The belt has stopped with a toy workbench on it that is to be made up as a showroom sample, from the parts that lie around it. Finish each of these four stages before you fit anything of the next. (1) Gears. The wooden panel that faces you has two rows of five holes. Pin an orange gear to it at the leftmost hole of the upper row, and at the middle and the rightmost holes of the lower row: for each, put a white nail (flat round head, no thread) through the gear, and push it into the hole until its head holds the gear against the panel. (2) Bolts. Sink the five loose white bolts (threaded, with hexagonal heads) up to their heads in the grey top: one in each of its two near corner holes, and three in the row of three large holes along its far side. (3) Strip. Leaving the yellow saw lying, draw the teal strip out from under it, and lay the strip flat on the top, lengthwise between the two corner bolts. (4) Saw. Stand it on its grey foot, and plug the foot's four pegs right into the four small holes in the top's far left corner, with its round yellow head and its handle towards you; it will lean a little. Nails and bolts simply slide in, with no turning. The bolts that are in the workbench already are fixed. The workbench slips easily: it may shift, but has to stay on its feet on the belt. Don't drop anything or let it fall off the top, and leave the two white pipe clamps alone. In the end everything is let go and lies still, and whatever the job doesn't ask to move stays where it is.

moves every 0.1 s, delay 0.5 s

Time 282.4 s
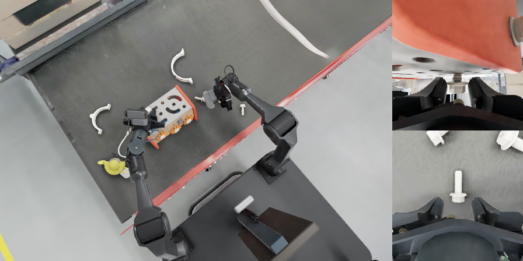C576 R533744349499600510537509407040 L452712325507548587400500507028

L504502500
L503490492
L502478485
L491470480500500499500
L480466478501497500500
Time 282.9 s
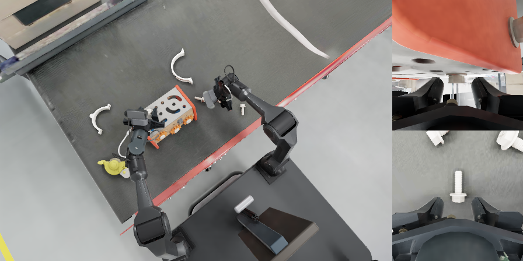C576 R533745349499600510537509407040 L452712325507548587400500507038

L468473480502494500500
L462480483502492500500
L459484485502491500500
L472489490502494500500
L472490489502494500500
L468491486501493501500
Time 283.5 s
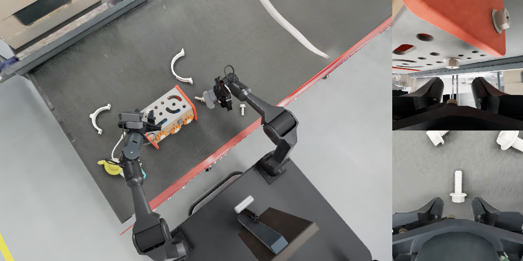C576 R533745349499600510537509407040 L448704319506549587400501507038

L463490484502492500500
L470491487502494500500
L470492486501493500500
L468492484501493500500
L464493482501492500500
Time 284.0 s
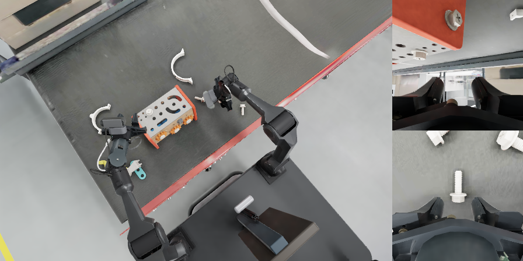C576 R533745349499600510537509407040 L434701314497548588400501496038

L472494486501493501500
L471495484501493501500
L468496481501492501500
L463497478501491501500
L470497482501492500500
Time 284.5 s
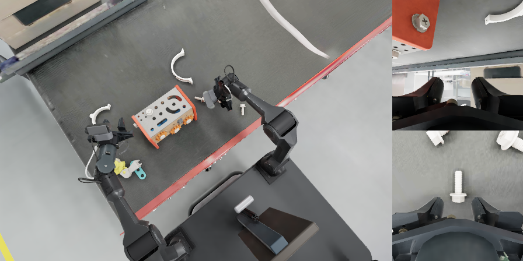C576 R533745349499600510537509407040 L420699308488547587401501486038

L471498481501492500500
L469500479501492500500
L465501476500491500500
L472501480500492500500
L473502479500492500500
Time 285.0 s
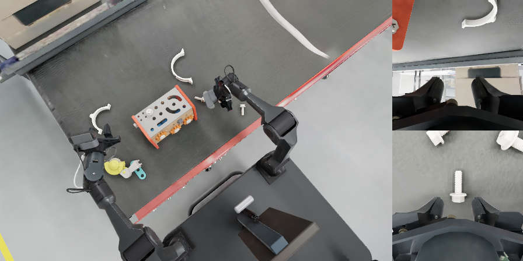C576 R533745349499600510537509407040 L407699300478547585403500475038

L471504477500492500500
L467505473500491500500
L473505477500492500500
L473506476500492499500
L471506474500491499500
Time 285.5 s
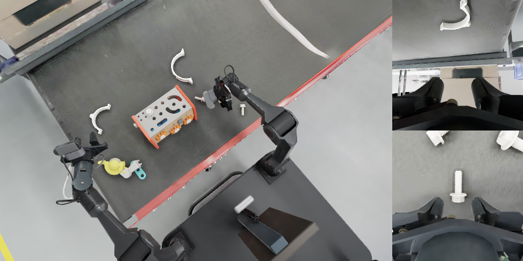C576 R533745349499600510537509407040 L395699291470547583406500465038

L468506471500490499500
L475506476500492499500
L475508475500492499500
L473509472500491499500
L471509469500490499500
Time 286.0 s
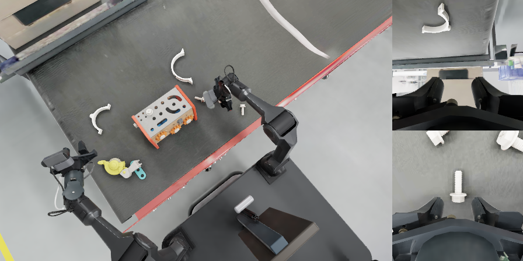C576 R533745349499600510537509407040 L384700282462548579410500456038

L475507474500491499500
L479506477500492500500
L483506480500494499500
L484506481500494499500
L486506483500495499500
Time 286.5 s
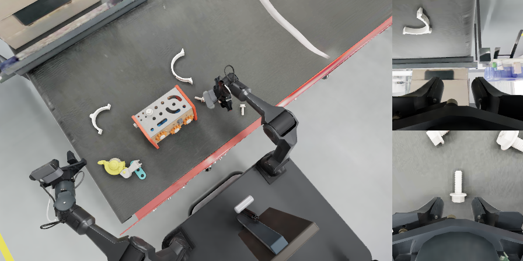C576 R533745349499600510537509407040 L374701271454548574415500447038

L488506486500496499500
L490506489500496499500
L492506491500497499500
L493505492500497499500
L492505491
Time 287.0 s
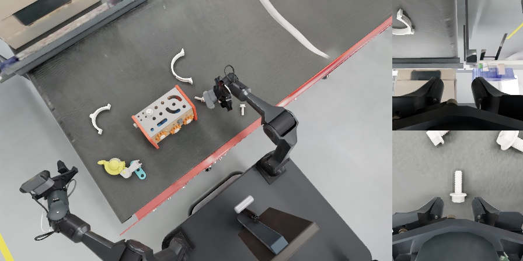C576 R533745349499600510537509407040 L367701262448548570420500440038

L492505491500497499500
L493506493
L496505497
L497505499
L497504499
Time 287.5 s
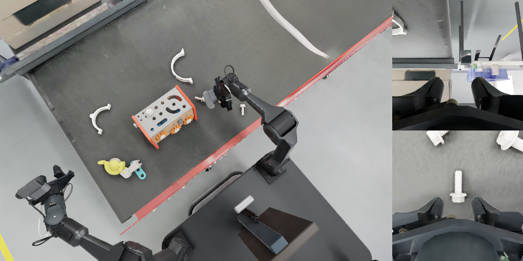C576 R533745349499600510537509407040 L364701258445549568422500437038

L497504499
L498504499
L498504499
L497504499
L498504499
L498504499
L498504499
L497504499
L497504499
L498504499
L498503499
L498503499
L498503499
L498503499
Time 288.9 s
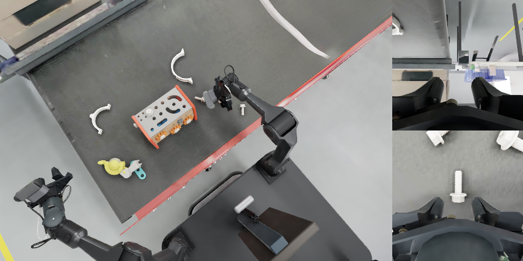C576 R533745349499600510537509407040 L363702256444549567423500436038

L498503499
L498503499
L498503500
L498502500
L499502500
L499502500
L499502499
L499501499
L499501500
L499502500
L498501500
L499501499
L499501499
R500506500 L499501500
R500511501 L499501500
R499513502 L499502499
R499513503 L499501499
R499510504 L499501500
R499509504
R498509504
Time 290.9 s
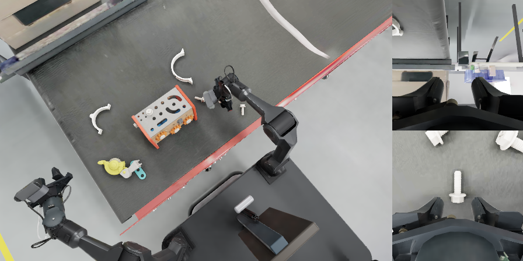C576 R533745348500600509537509407040 L363702256444549567423500436038

R498510504 L499501500
R499509503 L499501499
R499506503 L499501500
R499503503
R499501503
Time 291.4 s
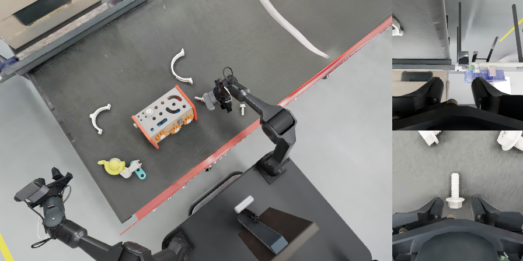C576 R533749348500600508537508407040 L363702256444549567423500436038

R499501503
R499501503
R499501502
hold
hold
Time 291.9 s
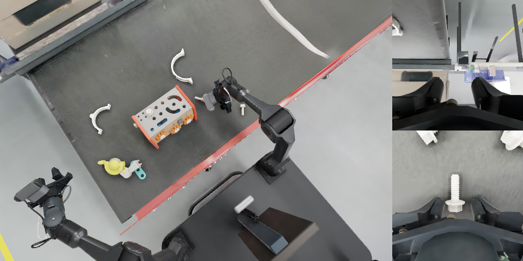C576 R533752349500600508537508407040 L363702256444549567423500436038

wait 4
R499500500500500499460
R500500500500500499460
R499499500500500500472
R499500500500499500472
R499500500500499500472
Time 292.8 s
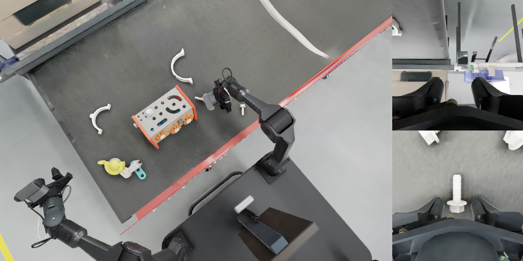C576 R533752349499600509536509407040 L362703256444549567424500436038

R498486498
R498472497500500501490
R491454497502501505490
R484440496504503509490
R475432496506503514490
R469431495506504518490
R465431493507503521490
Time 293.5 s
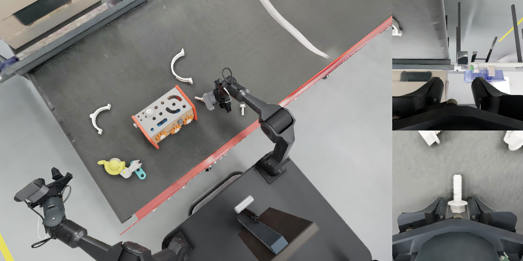C576 R533751350500600509536509407029 L362703256444549567424500435038

R463431492507502522490
R460430488506501524490
R459431484505500525490
R457434476501499526490
R454437470499497527490
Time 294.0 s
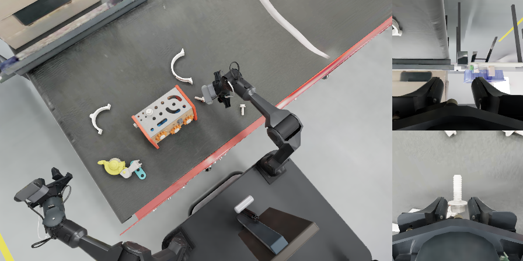C576 R527730350488598516530519407029 L362703256444549567424500435038

R454447469496496525490
R455456470495496523490
R458463472494496521490
R456468477494497522490
R451469481495498524490
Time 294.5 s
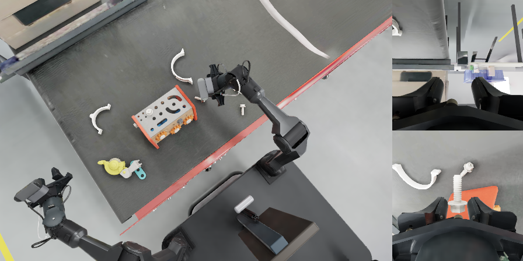C576 R513707345462590522522531408029 L362703256444549567424500435038

R452471487496499523490
R450476489494501524490
R447480491492502524490
R452481492493503522490
R451485493491505522490
